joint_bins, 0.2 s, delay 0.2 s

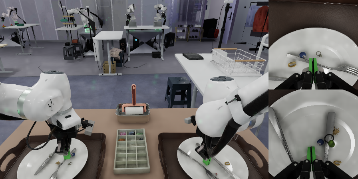R joints 0 -9 19 -151 2 139 -8, 390 -278 22, 0 0 -100, 44 -90 0, 4. L joints -5 -8 -13 -146 -3 134 69, 401 275 38, -5 1 -100, -99 -9 5, 5. Camera -99 -4 572, 90 1 -44, 1 -100 -1

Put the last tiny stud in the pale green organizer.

129 119 128 130 131 117 125 1 128 123 128 130 127 121 129 0
